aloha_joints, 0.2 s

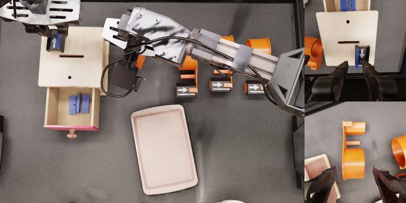R joints -24 39 -31 -10 76 -95, 257 22 107, 18 1 -98, -30 -95 -6, 62. L joints 44 2 9 1 78 -43, 256 202 179, 1 -1 -100, 4 100 -1, 28. Camera 0 3 833, 16 -2 -99, 0 -100 2
[0.776, 0.038, 0.150, 0.013, 1.365, -0.742, 0.44, -0.412, 0.675, -0.534, -0.173, 1.334, -1.653, 0.99]

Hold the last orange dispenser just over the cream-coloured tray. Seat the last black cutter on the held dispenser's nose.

[0.776, 0.044, 0.157, 0.013, 1.370, -0.738, 0.45, -0.420, 0.673, -0.531, -0.173, 1.318, -1.656, 1.00]
